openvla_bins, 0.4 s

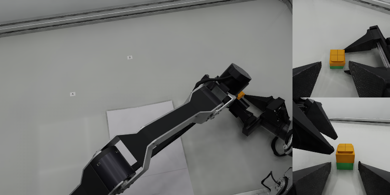R 304 15 774, -58 -51 64, 79 -55 27, 52. L 265 -8 745, 56 -9 83, 62 71 -34, 52. Camera 722, 0 -44 -90

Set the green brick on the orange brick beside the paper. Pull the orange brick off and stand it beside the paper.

123 126 133 127 127 129 129 141 126 143 128 129 129 129
